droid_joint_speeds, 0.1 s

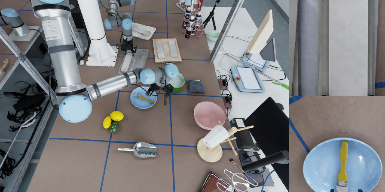R joints 60 -81 99 -102 148 48, 428 -480 122, -38 18 -90, -43 -90 0, 40. L joints -12 -133 -95 -88 -99 16, 235 9 23, -4 0 -100, -99 14 4, 68. Camera 431 -1119 1007, -3 56 -83, 100 5 0

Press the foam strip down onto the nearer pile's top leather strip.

[0.00, 0.00, 0.00, 0.00, 0.00, 0.00, 0.55, 0.00, -0.01, -0.13, 0.14, 0.01, -0.01, 0.22]
